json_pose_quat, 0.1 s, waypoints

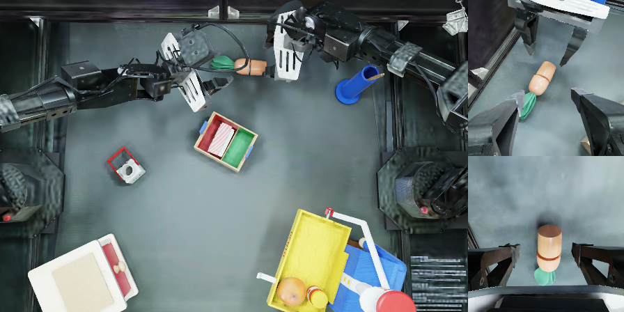R 303 -103 61, 2 26 -97, -100 7 0, 60. L 259 2 134, 36 -76 -54, -90 -43 0, 53. Camera -7 3 835, 11 -4 -99, -1 -100 4
{"right": {"position": [0.303, -0.103, 0.061], "rotation": [0.096, -0.678, 0.724, 0.087], "gripper": 0.060}, "left": {"position": [0.259, 0.002, 0.134], "rotation": [0.256, 0.742, -0.468, 0.405], "gripper": 0.053}}

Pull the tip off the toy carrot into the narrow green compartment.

{"right": {"rotation": [0.096, -0.681, 0.720, 0.090]}, "left": {"position": [0.305, -0.007, 0.044], "rotation": [0.358, 0.604, -0.626, 0.340], "gripper": 0.062}}
